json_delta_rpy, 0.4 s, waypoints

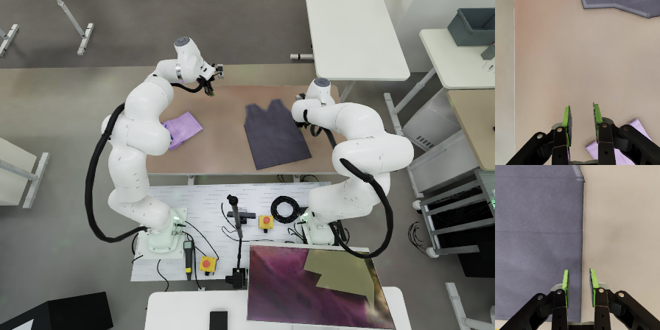R 469 -354 55, 0 1 -100, 26 -96 -1, 30. L 654 152 145, 7 -21 -97, -98 -18 -3, 31. Camera -240 -25 1150, 41 -1 -91, -3 -100 0

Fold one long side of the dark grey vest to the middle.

{"right": {"position": {"x": 6.1, "y": 1.9, "z": 2.0}, "rotation": {"roll": -0.7, "pitch": 0.1, "yaw": -2.0}}, "left": {"position": {"x": 19.6, "y": 11.4, "z": 2.2}, "rotation": {"roll": 0.0, "pitch": 1.1, "yaw": -0.1}, "grip": 0.35}}
